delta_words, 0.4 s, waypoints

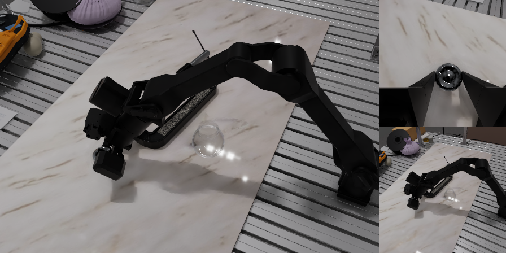R -227 709 555, -61 79 5, 10 0 100, 48. Camera 737, -3 74 67, 100 4 0

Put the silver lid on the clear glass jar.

R left 1 up 17 close 6
